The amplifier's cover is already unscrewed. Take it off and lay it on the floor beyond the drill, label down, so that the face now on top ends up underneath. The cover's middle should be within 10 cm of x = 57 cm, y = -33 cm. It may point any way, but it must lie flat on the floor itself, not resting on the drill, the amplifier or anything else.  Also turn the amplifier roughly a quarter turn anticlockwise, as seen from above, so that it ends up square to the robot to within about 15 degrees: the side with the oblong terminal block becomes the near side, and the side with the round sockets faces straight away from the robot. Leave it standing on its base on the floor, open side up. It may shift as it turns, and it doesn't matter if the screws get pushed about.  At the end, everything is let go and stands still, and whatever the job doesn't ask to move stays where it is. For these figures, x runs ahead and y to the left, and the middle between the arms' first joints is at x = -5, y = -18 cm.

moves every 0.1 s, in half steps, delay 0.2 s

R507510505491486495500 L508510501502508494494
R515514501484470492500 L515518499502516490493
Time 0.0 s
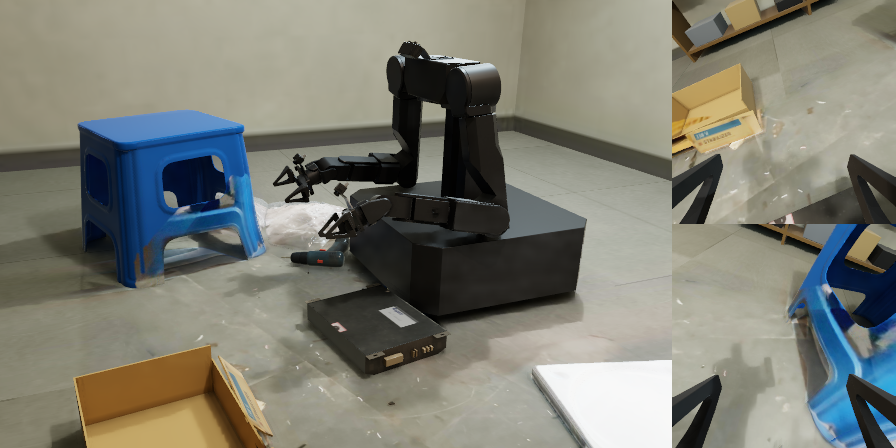C520 R454649742413538469457470585099e558641804 L491647636412537470481530593099e611641653

R511526527490470492500 L525522490498518489489
R514538531488472487500 L530528487498518487493
R517540523488470487500 L527530489498518487490
R516538521488470487500 L526528488500518487493
R512540526489472483500 L529532485501518485490
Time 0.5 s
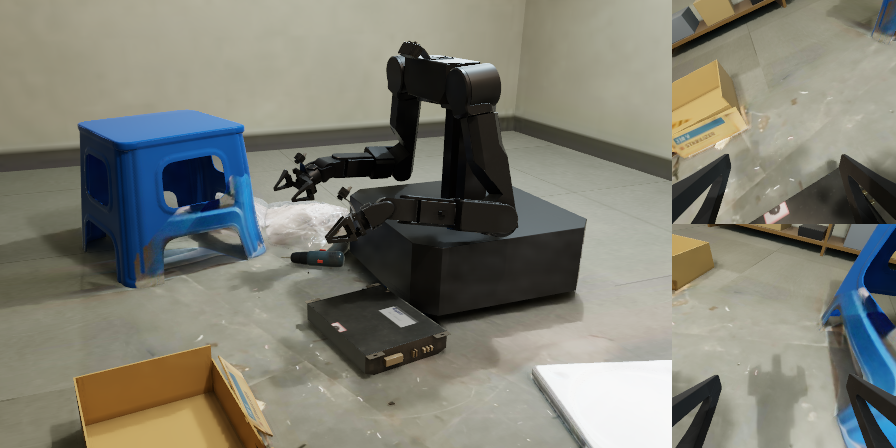C520 R458652742430535438432490572099e554635816 L494652638412545485499529596083e614638646

R511538523489472483500 L529532485499516485493
R506534519489472483495 L529532485499516485490
R499526515489472483495 L527532489501518485493
R499524508489470483500 L528534487499518485490
R501528509488470481500 L528534487499518485493
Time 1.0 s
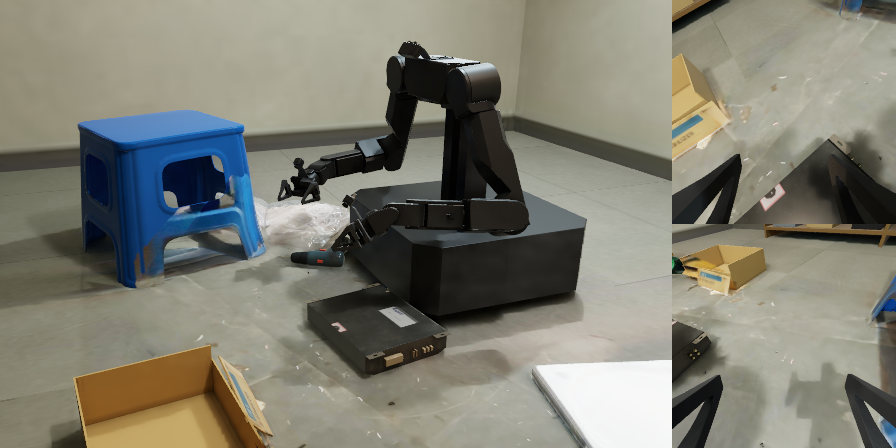C520 R462658746454534418415510551094e546627826 L500658638416555501518526595066e618632636

R499530508491474478500 L526532492501518485489
R497530508494474476500 L525530490500518487493
R500530500494474476495 L523528489500518487490
R496530501494476475495 L524530487501518485493
R499530496496476471495 L520526486500518487489
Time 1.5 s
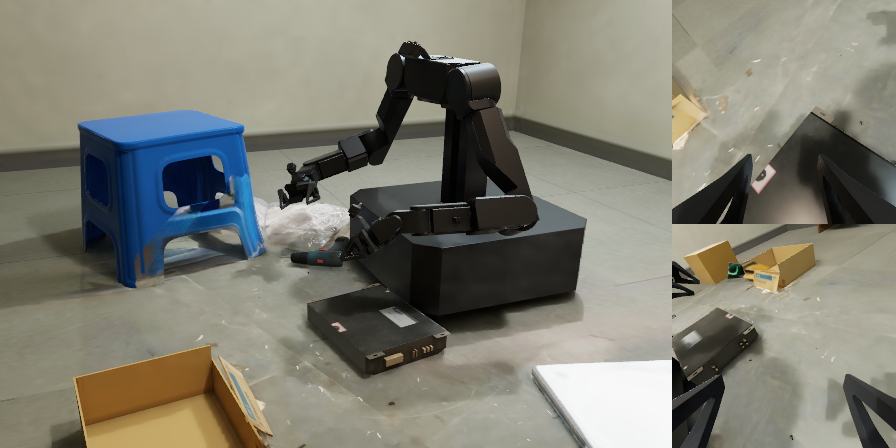C520 R465663745484528405408531524092e531622826 L507666638425564515537522590048e619626628

R496532492498480470500 L516522485500518489493
R500534481501480468500 L516522485500518487490
R505534470501482467500 L518522485500518487493
R510538448506482466494 L517522483500516487490
R515540442508484465494 L519522483500516487493
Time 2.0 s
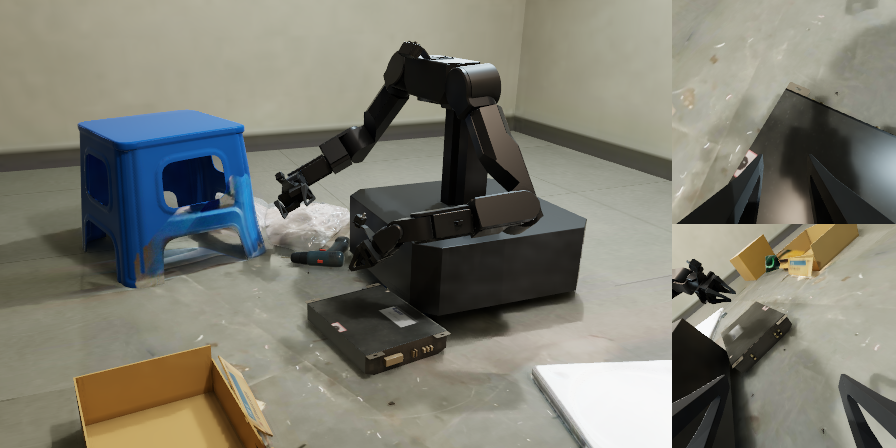C520 R466668743510524404417556505087e514618818 L513672638436571529555515582031e618621620

R519542435513488469494 L516522485500516489490
R521542431515492469500 L517520483500516489493
R521522448507492479500e475500457 L511512483499510491500
R518522445511494487500 L507512481498508493493
R512524438516500485500 L509516488500510494493
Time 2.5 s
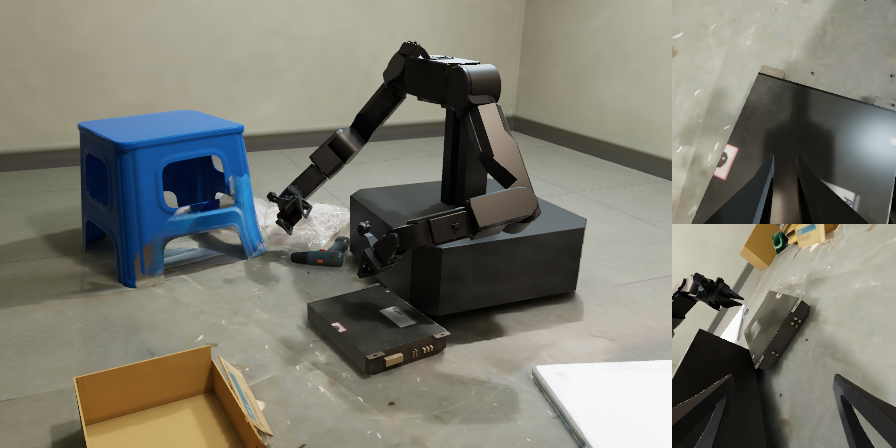C520 R471676729525527407436577505078e503618805 L518678638448576538567508574017e614618615

R519512428508498484500 L510518484498508493500
R532504412505496487495 L510520484498508493500
R528512410511500487495 L510520484498508495500
R532510416510498489500 L509522486498506495500
R536514413512500491500 L510522489498508493490
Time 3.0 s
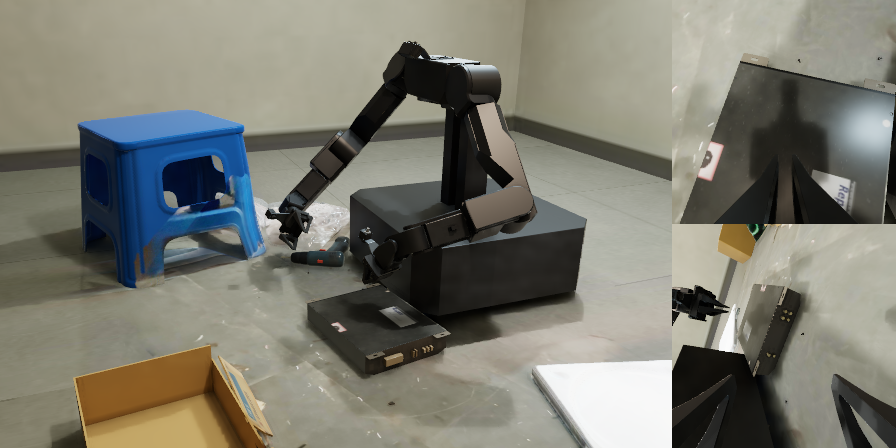C520 R472685717523539411450583523073e502620799 L521683639456578543573504568010e611617614

R538516412513502492500 L509522488500508494490
R540512412512502491500 L505520487499506496500
R532500435503498497500 L504512489
R532502435505498498496e512518468 L504516495499502497500
R528520434517504495500e514520462 L503524497501504498500
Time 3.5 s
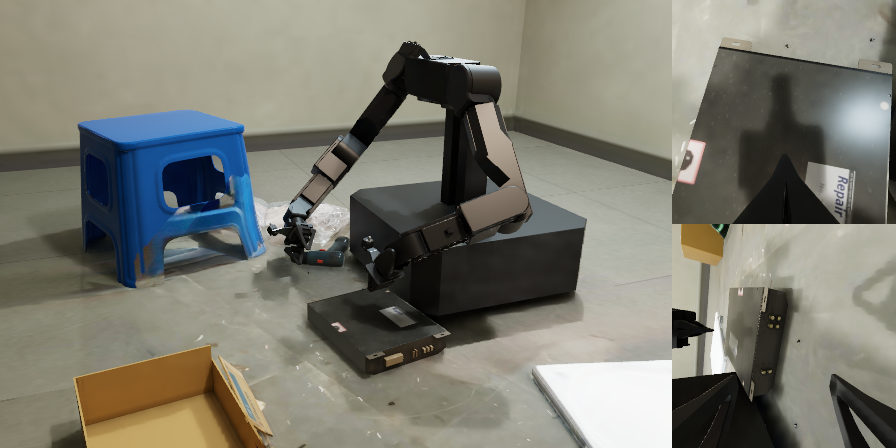C520 R476691702522549415459583537073e503623791 L524689638462580546577501563000e608617613

R538512418511506493500 L504530499
R540502429503500497500 L501520496499502497500
R534504446503500499500 L499516502
R527514461509502499500 L494516506
R531510456507500498500 L493518508
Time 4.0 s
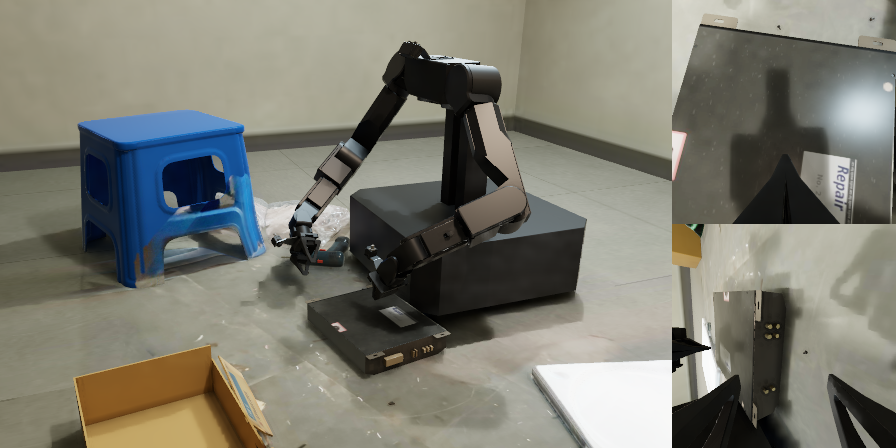C520 R479697691518560422465578551069e505626783 L527695637465582545579500561000e607617613

R532504452503498499500 L492516510
R528500459500498500500 L491512507
R522502470502498501500 L492508505
R520504475504498499500 L492506505
R518502473 L491506507
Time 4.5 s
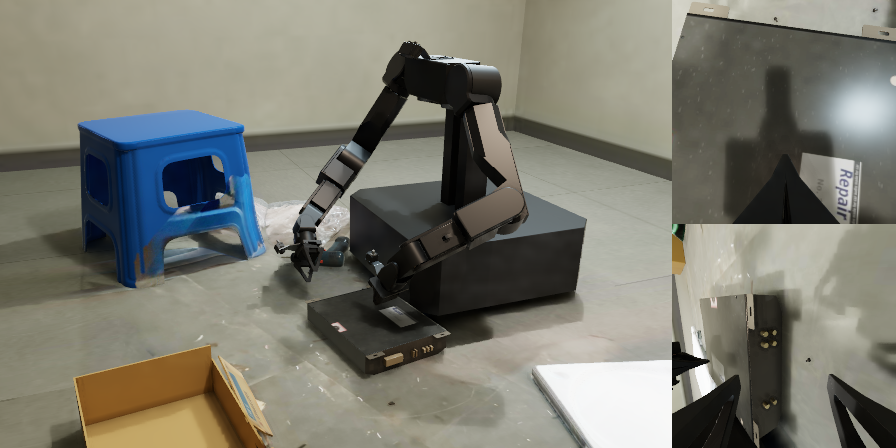C520 R482700685516564425468575557069e505627778 L527698638465582545579500561000e606618614

R520498469500498500500 L493508508
R515502471502500501500 L491506507
R512500479 L492504505
R511498483 L490500505
R508500490 L490498505
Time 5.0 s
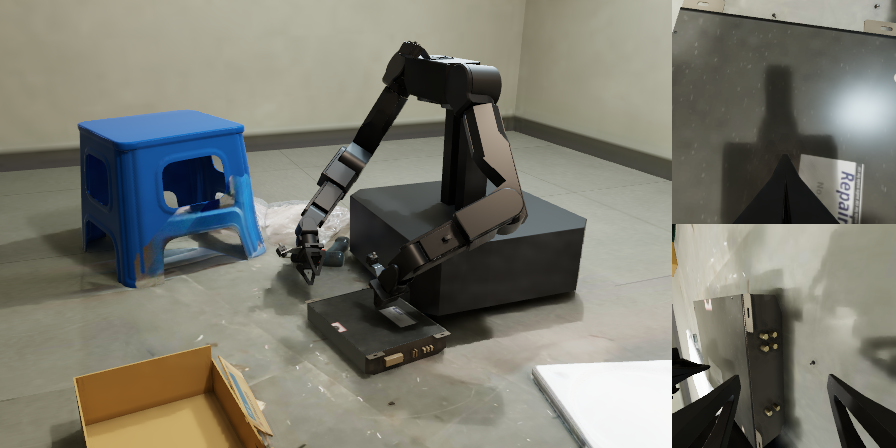C520 R484701681516566426469574560069e506628776 L528700638465582545579500561000e606618614

R507500492 L488498504
R506500494 L490498505
R505498493 L490498505
R505498493 L489498507
R505498493 L490498505
R505498493 L490498505
R505498491 L490498505
R506498494 L490498505
R504498495 L490498505
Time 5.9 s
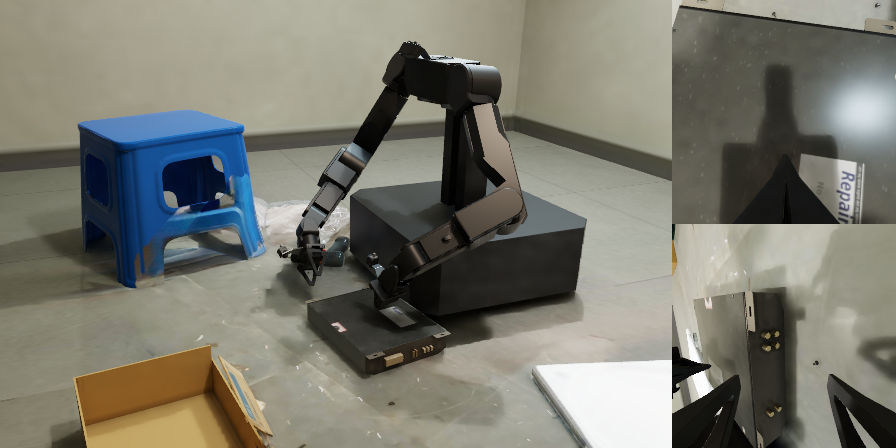C520 R485701681517566427469574560069e506628775 L528700638465582545579500561000e606618614

L492498505
L497500503
hold
hold
hold
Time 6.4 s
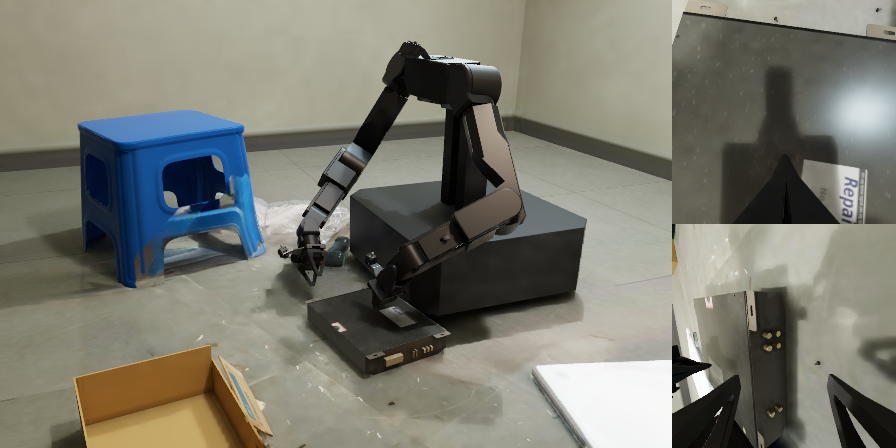C520 R485701680517566427468574559069e506628775 L527700639465582546579500561000e605619614

hold
L498512499
L498528499
L506532502
L513528505
L518522502
L524522504
L516522508
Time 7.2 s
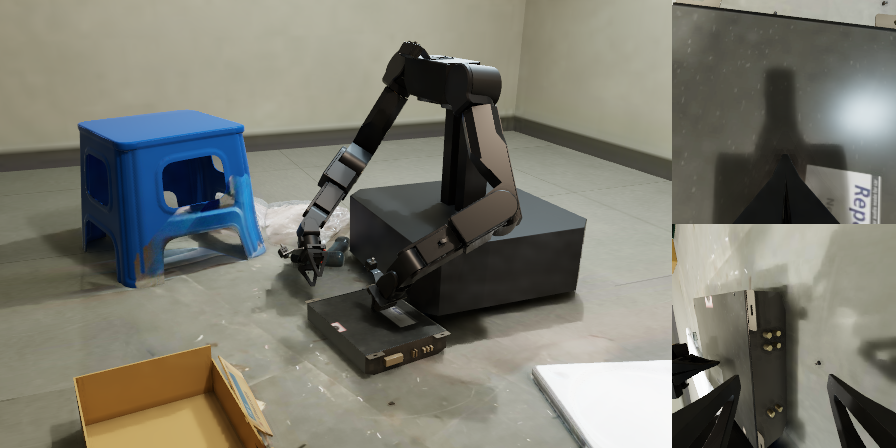C520 R485701680517566427468574559069e506628775 L526704639463580547579501561000e603620615

L510522512
L497518520
L483512530
L474506537
L473504539504498495500e477520522
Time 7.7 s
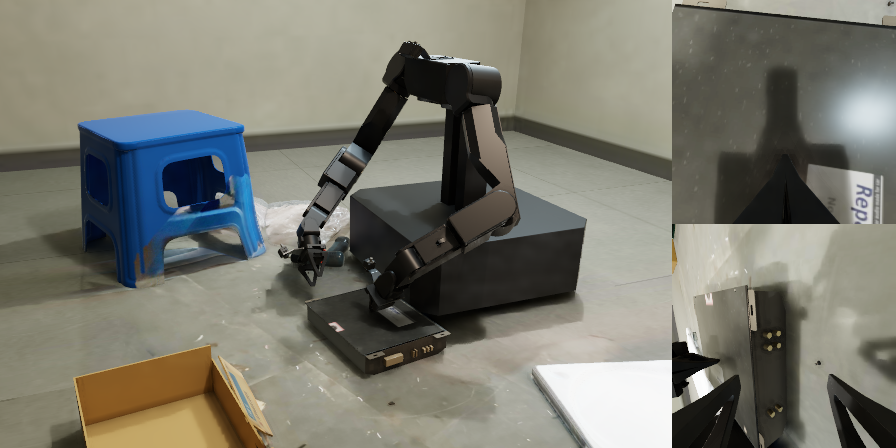C520 R485701680517566427468574559069e506628775 L523704640463581545580503561000e601621616

L463504548
L465506545
L471508528
L476510519
L481514517
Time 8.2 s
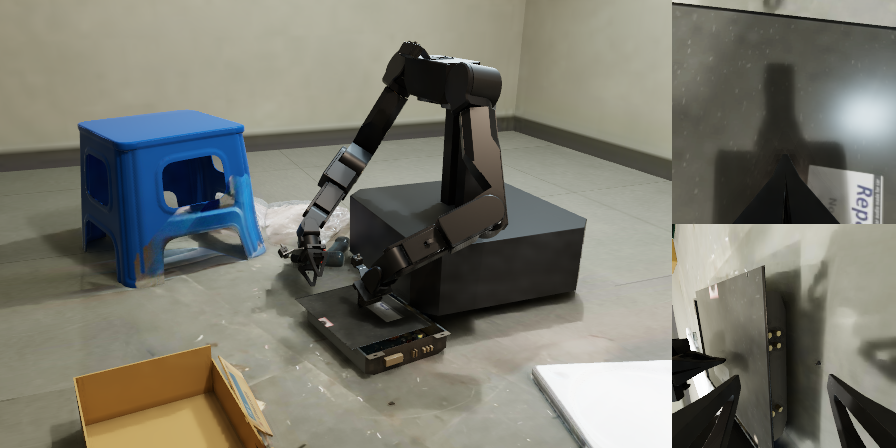C520 R485701680517566427468574559069e506628775 L515704647464581546579501561000e595625620

L493516514
L497512514
L500512513
L499514515
L496512518
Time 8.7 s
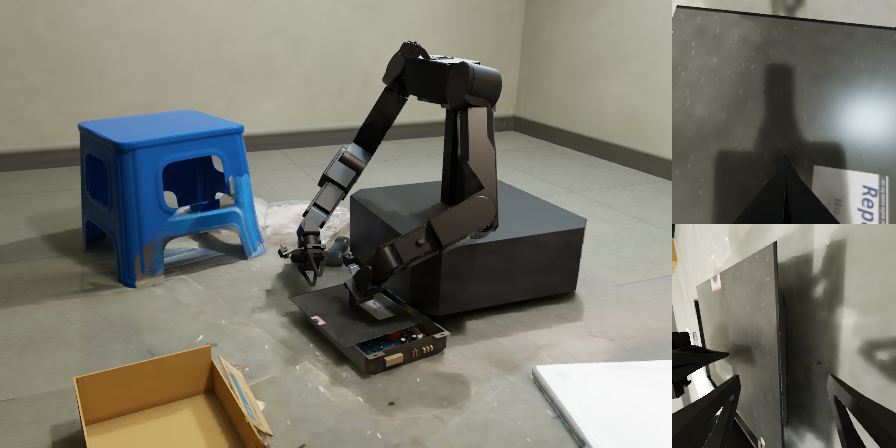C520 R485701680517566427468574559069e506628775 L510704649463580546579501561000e591626621

L498512518
L500514517
L506514513
L509514510
L512514509
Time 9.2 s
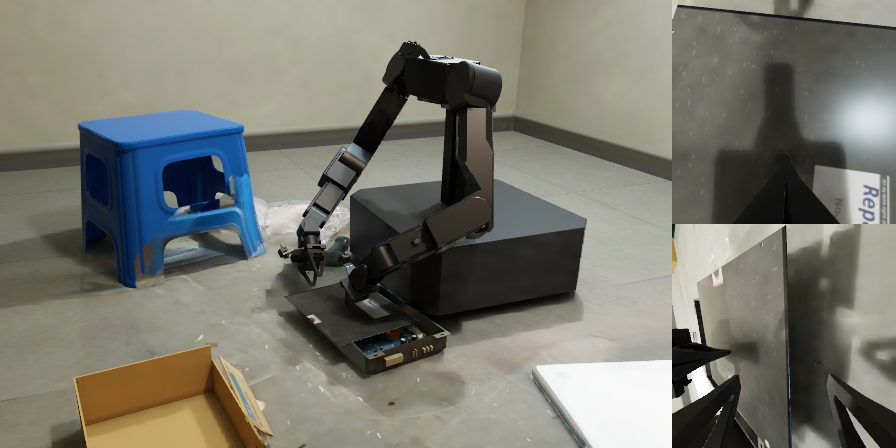C520 R485701680517566427468574559069e506628774 L507704650463580546579501561000e589627622

L512514509
L500500500500500500500
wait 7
R510512484 L507484488499486491500
R518522468 L513468475498472482500
R528532459502498501500 L520462456497466484514
R524534464 L533472455497468484506
R513534475 L539482444497470486506
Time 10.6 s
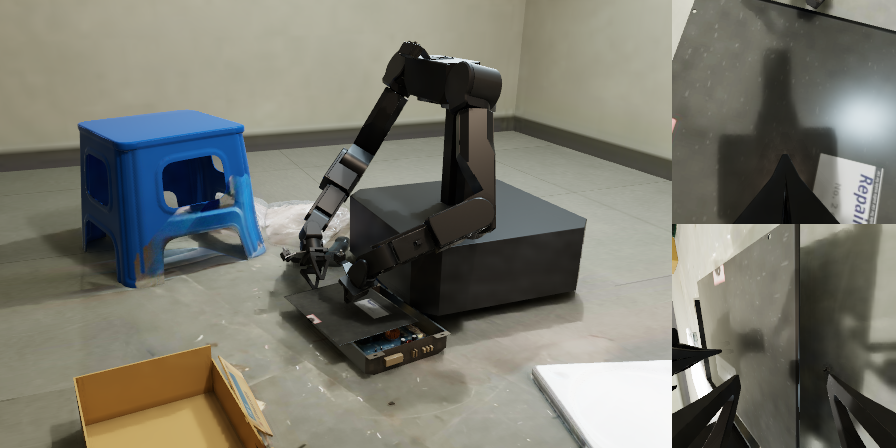C520 R489703674517565426467575558069e508629769 L509700645466586538568495573002e593628624

R506532479 L543486435496472488500
R501524485 L536492447497480490500
R498510493501500498484 L542494436496480488505
R494498498498500499484 L546492425495474485505
R490496503500502500493 L545494429494478487500
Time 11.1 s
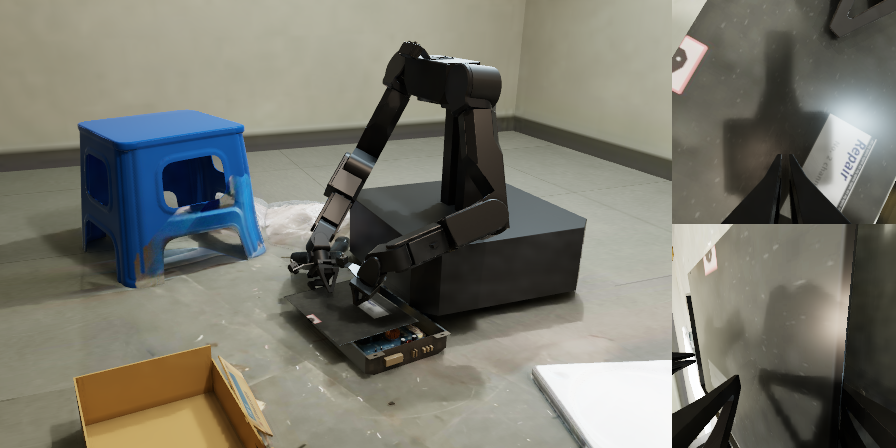C520 R494708667518565426467575557060e510629759 L515698636469590530548487587008e601628625

R491482501497502497483 L548494432496480488505
R489470502493500495482 L547494428495476485505
R492464499491500497491 L547496430495478485500
R487462506492500497487 L548494430495476485505
R487452508489502494488 L552496425495470483505
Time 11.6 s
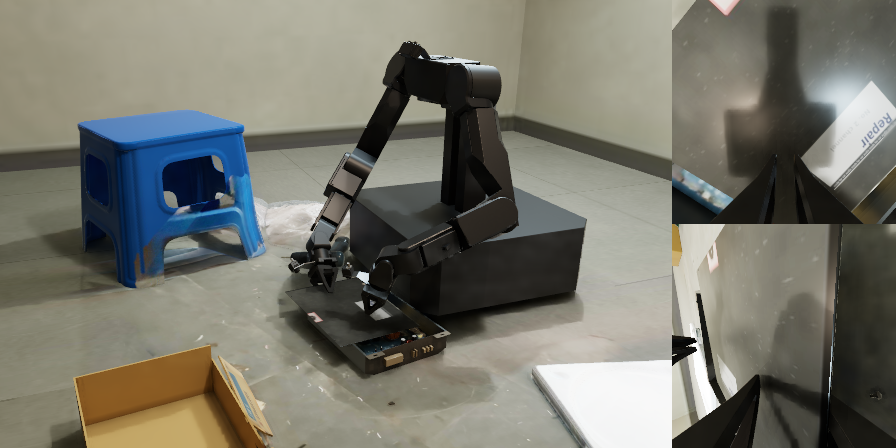C520 R495704665520562425467577555036e509629760 L523698621475594522529485595014e606627624

R487462508491502495492 L547498440497478486500
R489460507491502495487 L547500445495478483505
R490452503488502491489 L547500445494470481505
R492440499486502493485 L550502450495466479507
R496444499488502493490 L548502462497466480505
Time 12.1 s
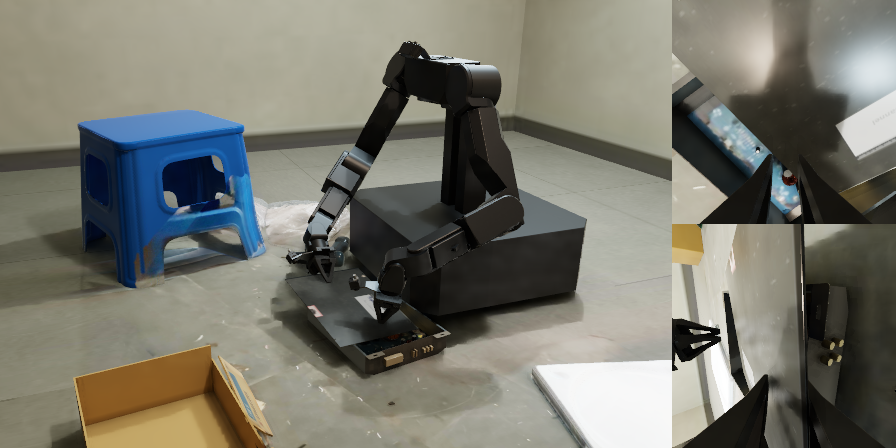C520 R494693664525555420470583547019e508629764 L532698609485598514504487599021e610626623

R499444497486502491491e512510526 L542502471496466482507
R501450498488502491495e516512521 L540500472496468482505
R504452495496504494493 L534502482498470482506
R508452490500502500495 L526504486497474486500
R506458494499500502500 L519502488497482490500e503492491
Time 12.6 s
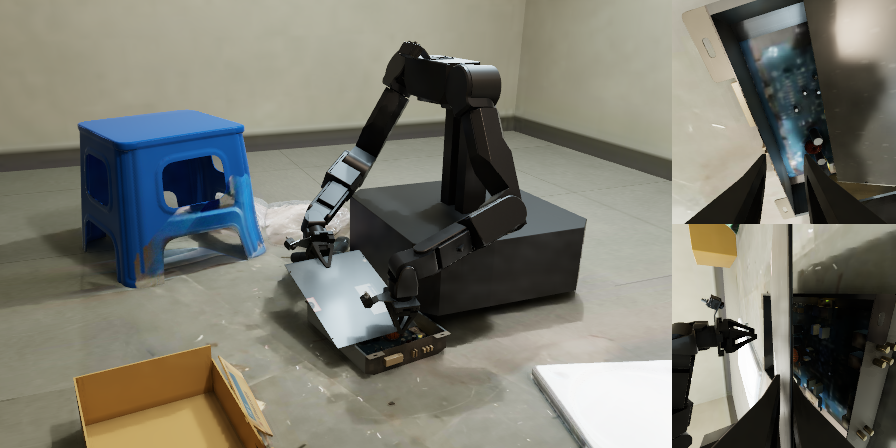C520 R495679659528546416476588540004e509630768 L542698600502600508471493595031e611626624

R504468499505500504500 L517500487499484491505e502486482
R503470497508500507500 L522500485498488489505
R504468495505498508500 L525494471495486490500
R499474497504498506498 L519492471495488492500
R496478499504500506498 L515490471496490494500e502480475
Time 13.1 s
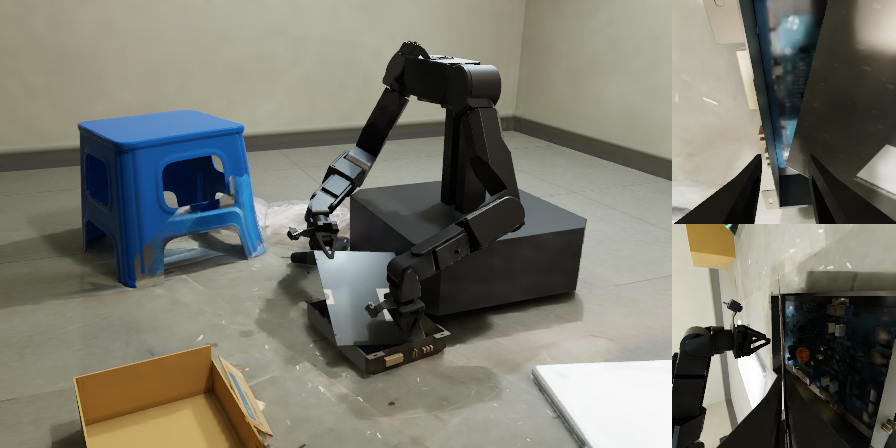C520 R497672657526551418474586545003e509629768 L546701601510599509457496590036e610627624

R494482500504500506498 L509490474497492497500e502476471
R496482499 L510488472493500495500
R497482497503500503498 L506488477
R497482497505502504498 L504490482
R494486500 L502490482e505482481
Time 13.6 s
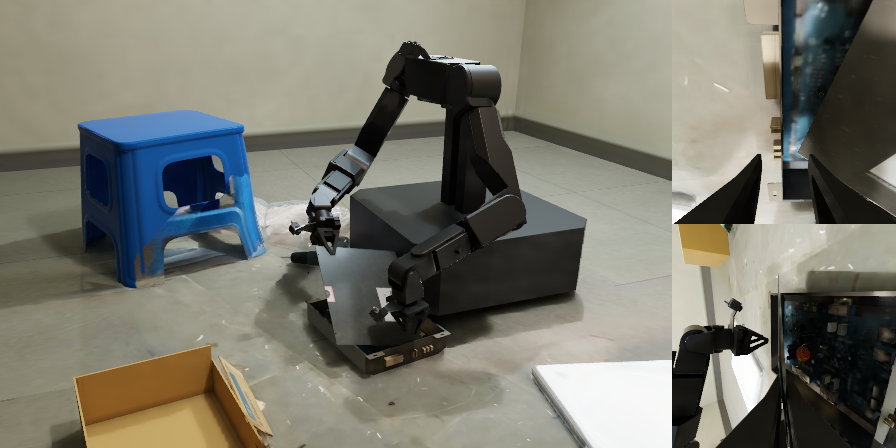C520 R498669656525555420471583548003e507629767 L548701600513599509452498588036e610625622

R496492501 L502490482e505482481
R493494502 L504486476
R493494502 L502486477
R493494502 L502486477
R493494502 L504486478
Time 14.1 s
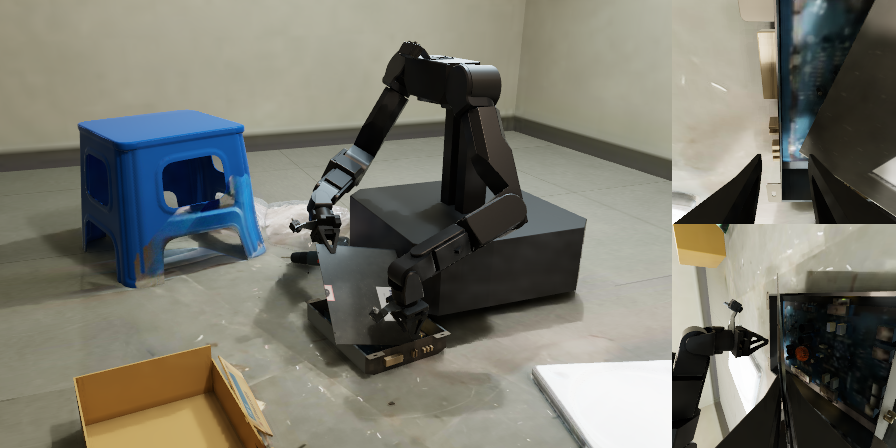C520 R498668655524556421471582549003e507628767 L548701600514599509452499588036e610624621

R493494502 L504486478
R495494502 L502490484
R496494501 L500492489
R496496499 L499492491
R496496501 L500492489
R495498502 L500492489
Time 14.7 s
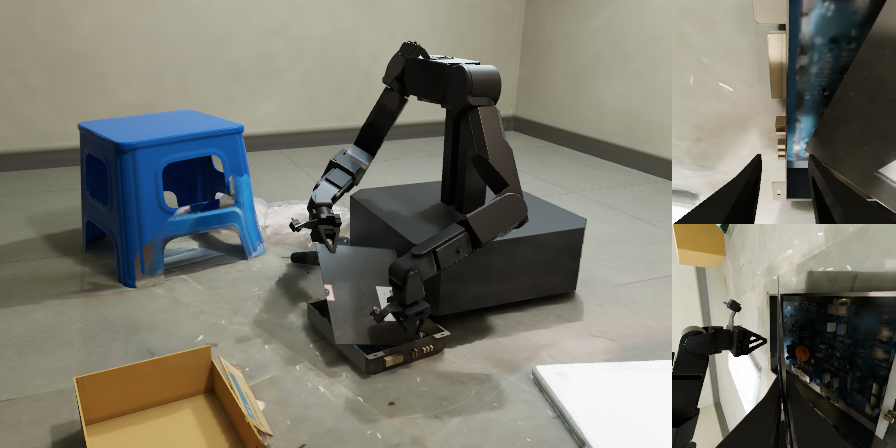C520 R498667655524557421470582550003e507628767 L548701598514599508452500588036e610623620

R496498501 L500492489
R496496501 L499492491
R496496501 L499492491
R496496501 L501494492
R496496501 L501494492
R496496501 L501494492
L501494492
L501494492
L500494494
L499496497
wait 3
R498494499
R496490501501500503498
R492472499502500505498
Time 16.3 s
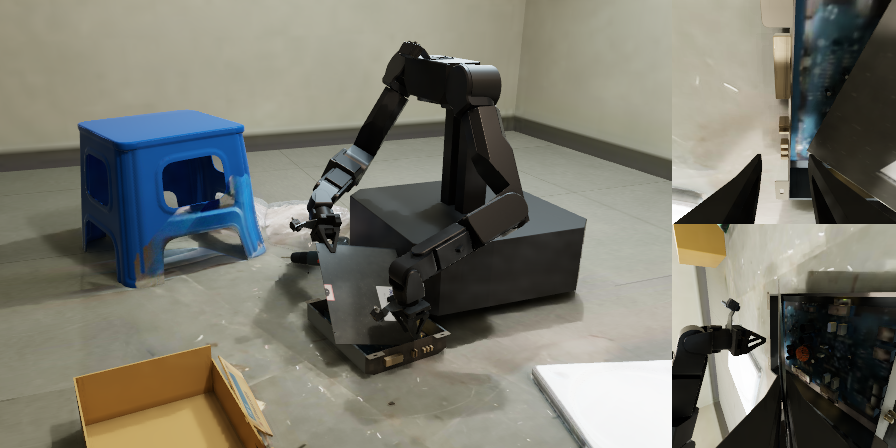C520 R498667655524557421470581550003e506627767 L548700597514599507452500588036e611623619

R487458500504500506498 Le499486485
R482442498504500508498 Le499482480
R480430497503500510498 L504498495
R482420496504498512499 L496500501
R485412495504498512499 L494502506
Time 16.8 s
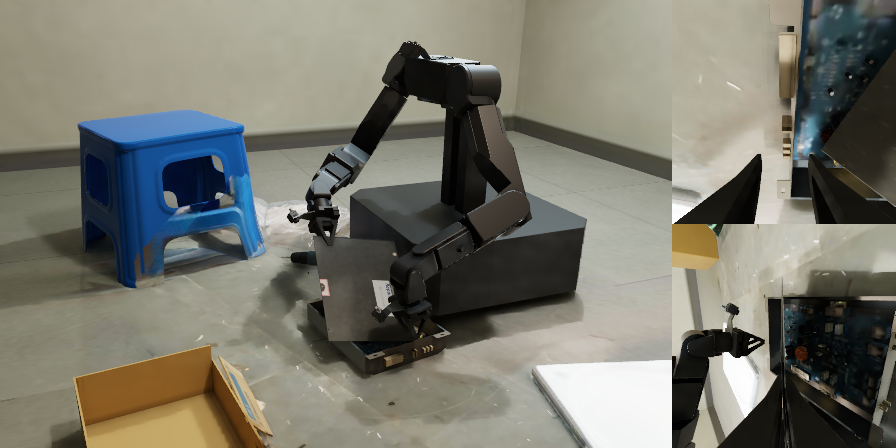C520 R495659656520563425469576557002e502624766 L549700596514599507451501587036e611621617

R491402490503496514499 L494502506
R493398489503494516499 L494502506e493486483
R502420488498492512499e481478482 L494502504e494482481
R500424494499492515499e480474484 L501498496
R500424500506496513499
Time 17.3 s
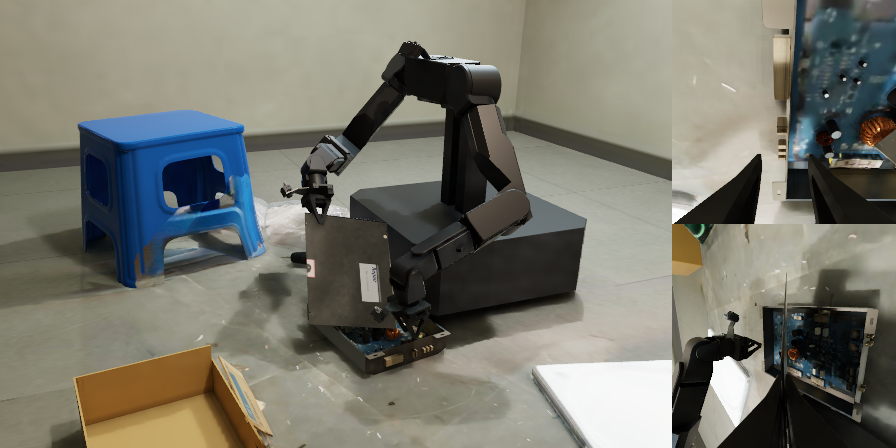C520 R489643658513573433460566564002e493615764 L549700598514599508452500588036e610619616

R503418492503492516499 L495500502
R493412495501490520499 L495500502e496488488
R490422511510490520499 L497500503e495486485
R493438508507490517499
R482438515506488524499
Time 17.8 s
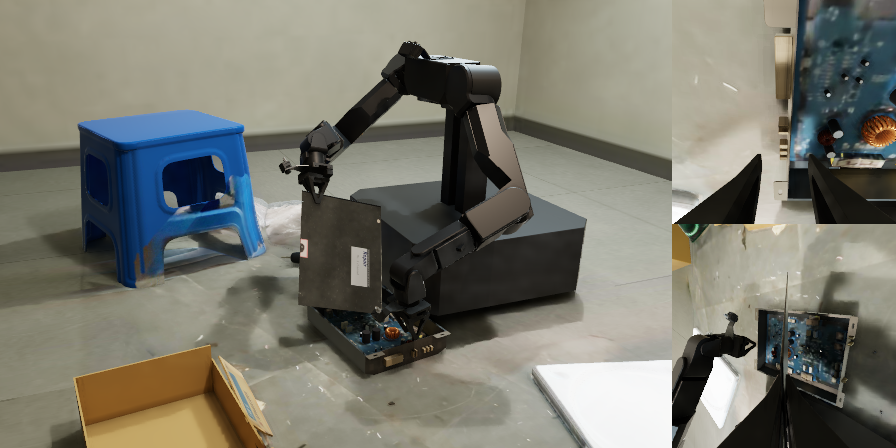C520 R488629660507581442452554569002e485603761 L549700597514599507452500587036e610618614

R477444528514486526499 L494502504
R468444535516484531499 L494502504
R463446533514482533499 L497500503e494488487
R466462535517480529499 Le495484485
R468476535517480529499 L502498494
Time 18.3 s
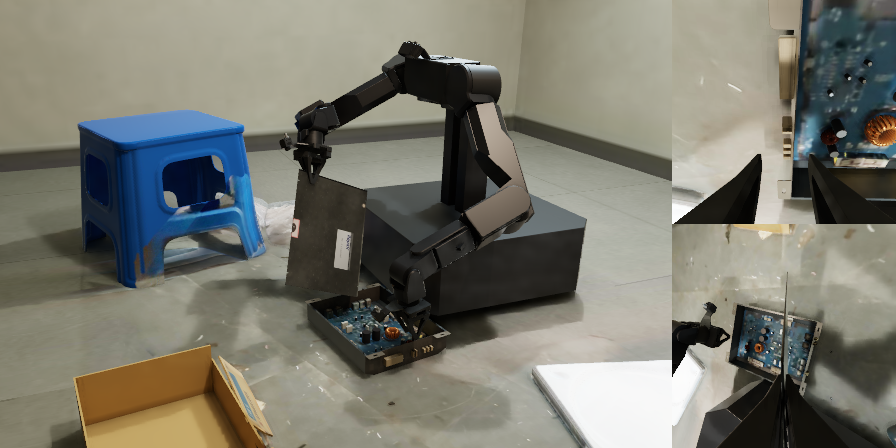C520 R481617667495588453433532567002e476585762 L548700598513599509451499587036e609616613

R467488533515480529499
R465492532516480527499
R463502531516478527499
R462506529514478526499
R462516529515480524499 Le493488489
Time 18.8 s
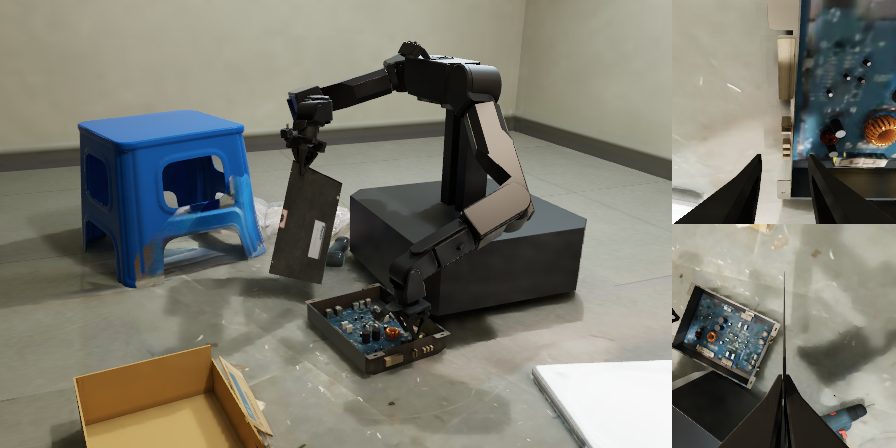C520 R474616675482592465416504553002e472571766 L548700597514599507452500588036e609614611

R460522528516480527499 Le494486487
R457526525516480527499 L505498493
R454528526516480525499 L502498494
R449528529516484525499e497470503
R447528530516484527499e497472503
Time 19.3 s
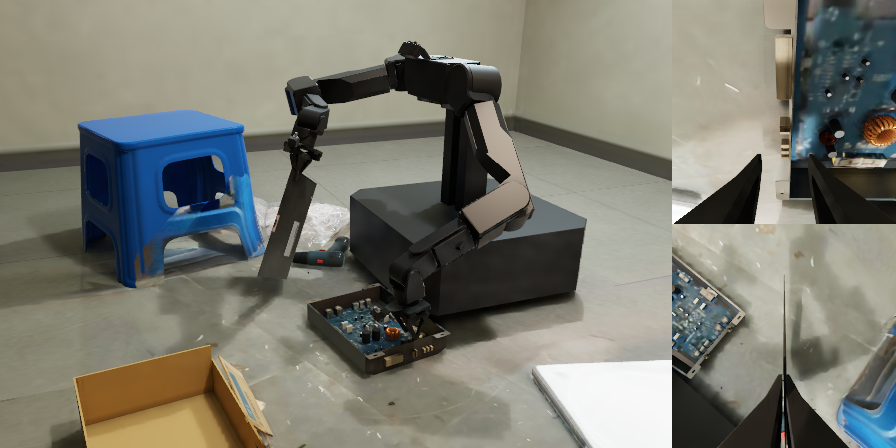C520 R469623682470591473407479530002e471564769 L548700597514599507452500588036e608613609

R447528528518482528499
R448530526516484525499 Le497488490
R448540526516484527499 Le495488490
R444544527513484530499 L504498495
R446552527513486530499
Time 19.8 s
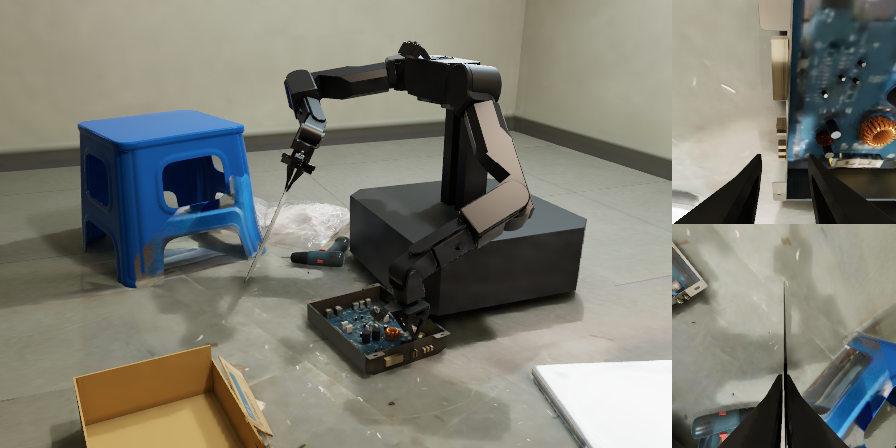C520 R462633687456587477411456505002e470561768 L548700597514599508452500588036e607612609

R450560527513486528499
R465548519509494516499
R472556518508496513499e506548502
R472564513507488522499e508562503
R471564515507494517498 Le496490492
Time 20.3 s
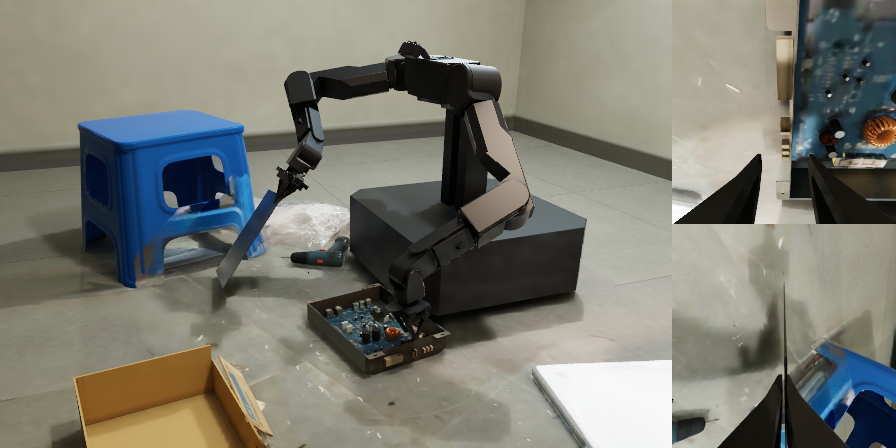C520 R454644692441577476423437486002e471565767 L548700597513599507452500588036e607611608

R471570521509496516498 Le495488490
R463568514507492522498e513564500 L501496496
R471556509504494518498e513562505 L496496494
R481562510502500513498 L496498499
R481562512505496517498
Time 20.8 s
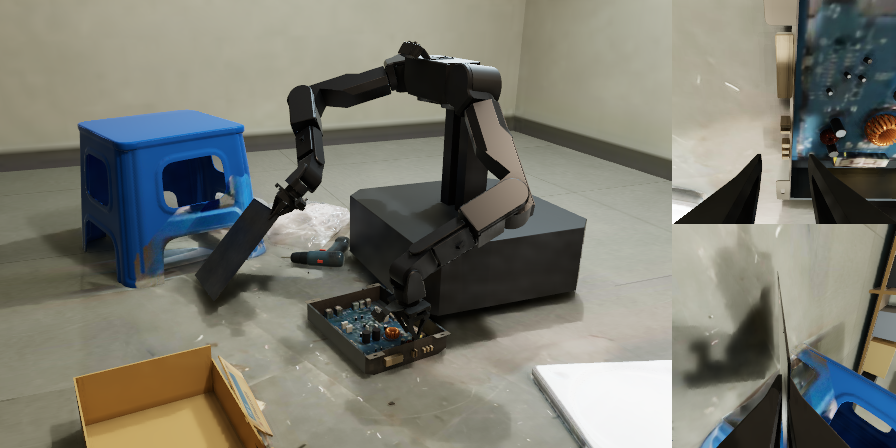C520 R449660695432568473436427476003e473577767 L549700597514599507452500588036e607610607

R476544508504498512498e516550504
R485540507503500510498e517552511
R485536505495504507498
R480538514499504508498
R481526512502504507498
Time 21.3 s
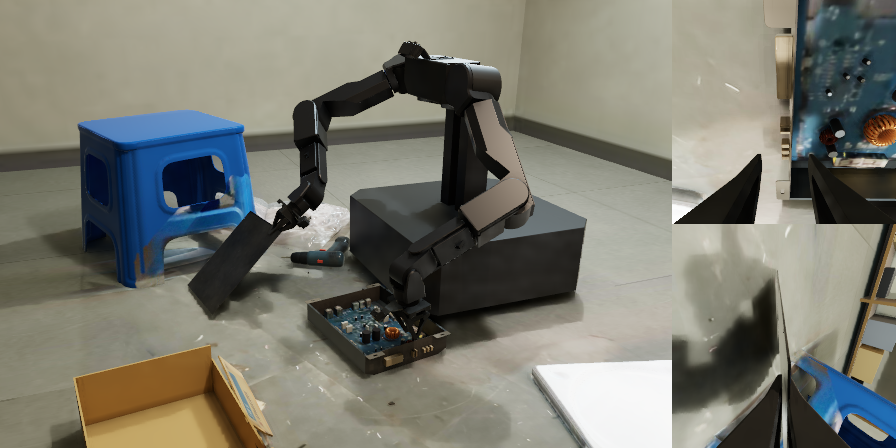C520 R449671696429563470444422471003e476588768 L548700597514599507452500588036e606610607

R491524507502502505498
R497524501e515534505 Le496490492
R500526500499502504498e517538506 Le495490492
R497522503496506501498 L503498492
R493522508 L501498496
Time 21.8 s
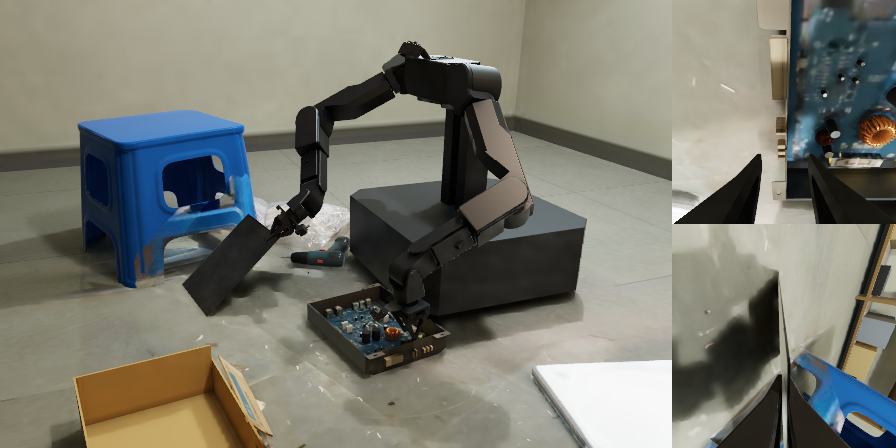C520 R447675698426560470447420472002e478593769 L548700598513599508452500588036e606609606

R494520504501504504499
R497522503
R503518499
R503514499
R503510499
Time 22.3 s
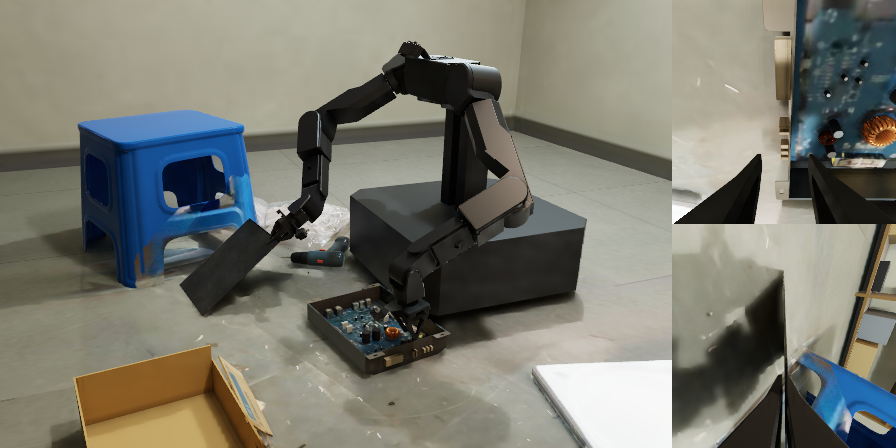C520 R446678699425559471448419473002e480596769 L548700597513599507452500588036e606609606

R501510498
R503510499
R503512499
R503512499
R503512499
R502510501
R501510498
R503508499
R503508499
R503506499
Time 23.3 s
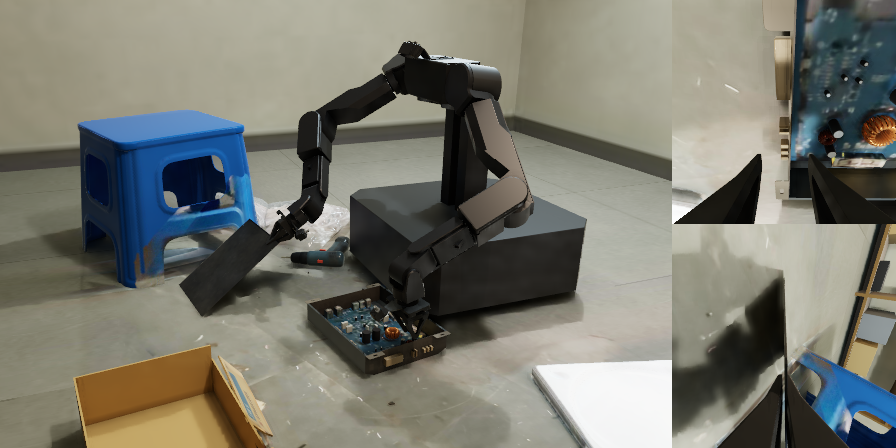C520 R446678699424559471448419472002e480596768 L548700597513599507452500588036e606609606

R503506499
R503508499
R503506499
R503506499
R503506499
R503506499
R503506499
R501506498
R503504499
R502504501
R502504501
R502504501
R512528507501500496509
R525552513502500494500
R533570520505500493500
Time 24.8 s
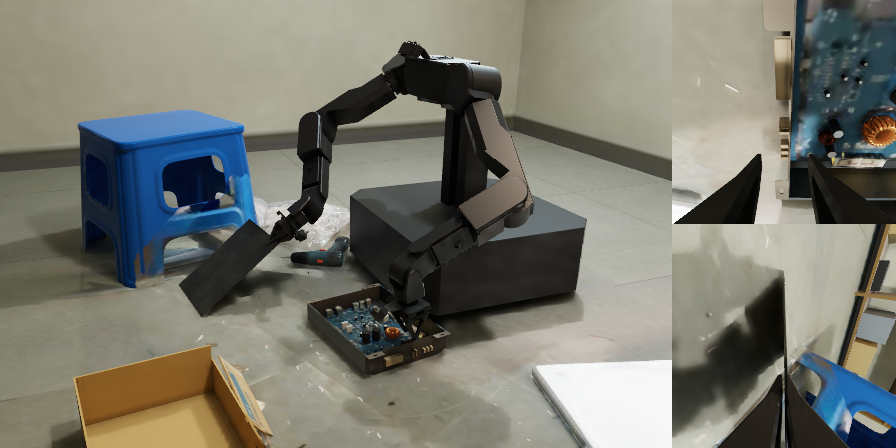C520 R446679699424558471448419473002e481598768 L548700597513599507452500588036e606609606

R537574522505500491500
R533574520505500491509
R534578523507500492500e532548501
R534582523508500490509e535550498
R534582525509502488509
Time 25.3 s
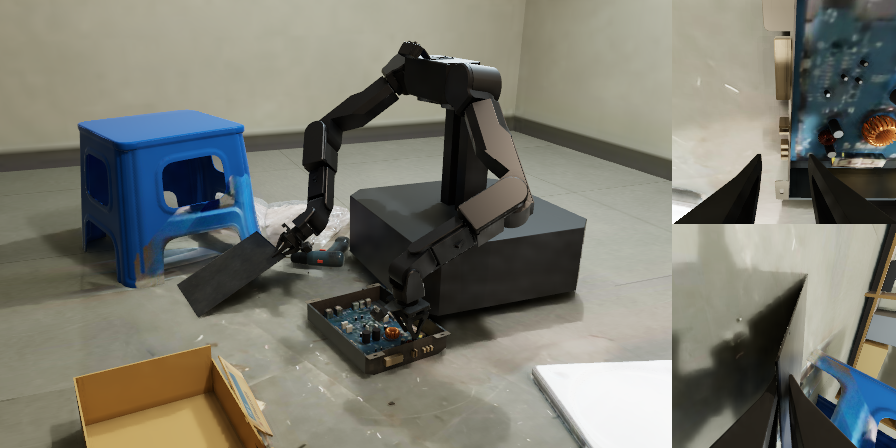C520 R452693701426561471446421472009e486606766 L548700597513599507452500588036e606609606

R521554518507502492509
R517550519506502494509
R517552519506502494500
R517546517506502494500
R515540516506500494509
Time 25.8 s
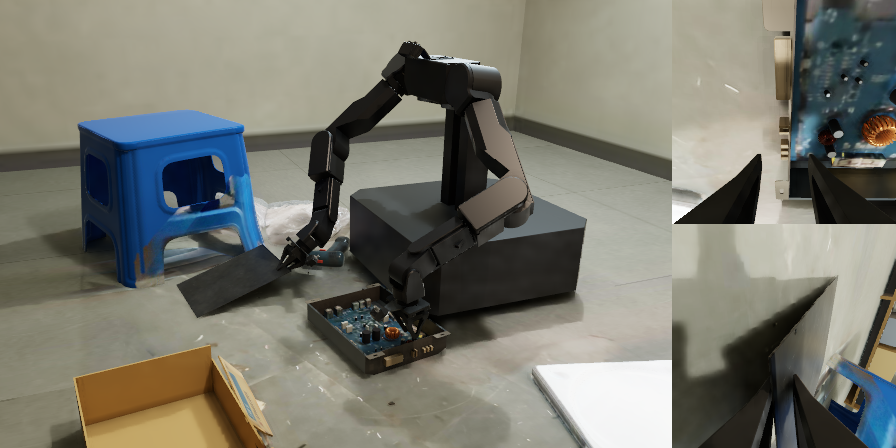C520 R455705702429565472442424471015e491613764 L548700597513599507452500588036e606609606

R513538517504500495500
R514538516504502495500
R514528514506502496509
R512524513506500496500
R513526511504500495500
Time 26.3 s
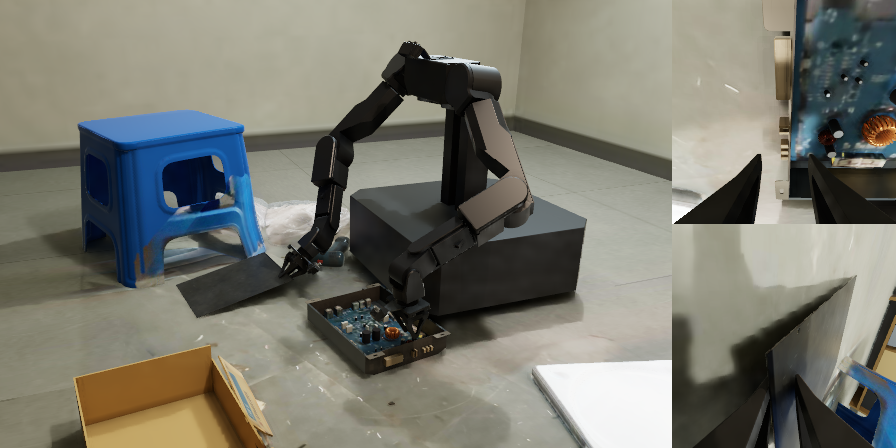C520 R456710703430566473441425470018e494616761 L548700597513599507452500588036e606609606

R512528513
R512528513
R510528512504500495500
R510522512504502495509
R509514512
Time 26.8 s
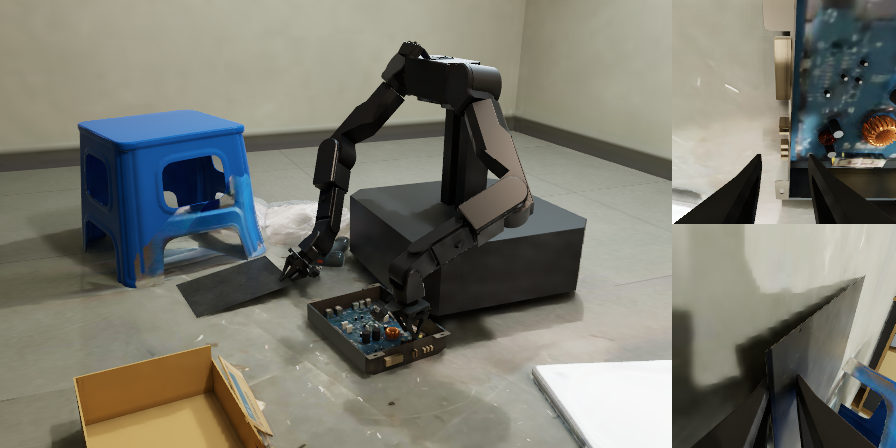C520 R457714704431567473440426469019e496618760 L548700597513599507452500588036e606609606

R510512508
R510512508
R510512508
R510512508
R510510508
R508508507
R507506505
